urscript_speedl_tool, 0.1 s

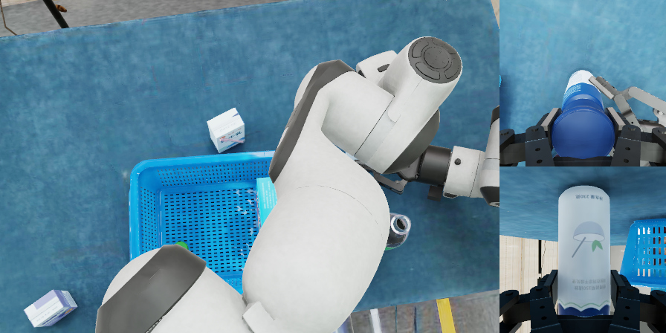R 231 999 299, -92 27 29, -30 0 -95, 45. L 225 923 302, -2 100 1, 92 1 39, 41. Camera 1086, 0 97 26, 100 0 0

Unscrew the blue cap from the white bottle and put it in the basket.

speedl(in_tool([0.000, 0.000, 0.000, 0.00, 0.00, 0.00]), a=5) # right
rq_move(239) # right
speedl(in_tool([0.000, -0.002, -0.093, 0.00, 0.00, 0.00]), a=5) # left
rq_move(251) # left
